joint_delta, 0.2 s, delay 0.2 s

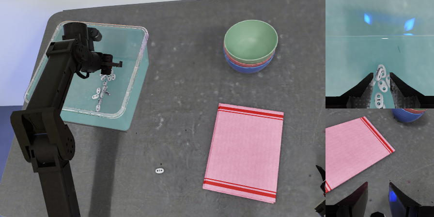R joints 7 36 31 -35 -15 -33, 232 -233 154, 69 35 -63, 61 -75 25, 25. L joints 6 136 121 -46 8 13, 577 339 55, 46 -9 -88, -17 -99 1, 19. Camera 2 -7 844, 47 17 -87, 7 -99 -15

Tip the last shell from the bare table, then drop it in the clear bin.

R495498496495519502501 L491377421437503562506
